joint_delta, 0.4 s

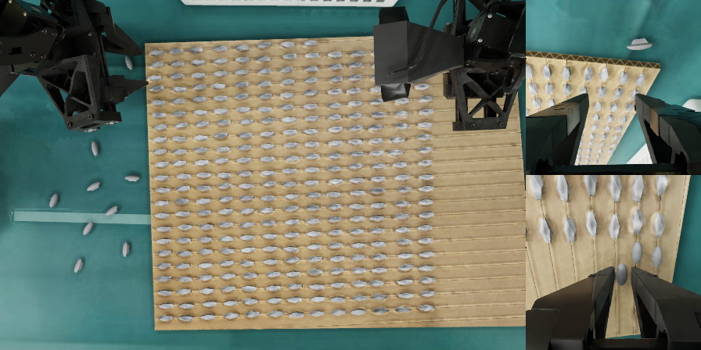R joints -26 3 38 -8 44 -23, 158 -192 34, 13 2 -99, 99 5 13, 6. L joints 35 -6 51 -22 24 -140, 153 187 50, 8 -40 -91, 97 22 -1, 29. Camera -5 10 686, 5 3 -100, 1 -100 -3

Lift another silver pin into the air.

R502511499502499497496 L526517525530466444499
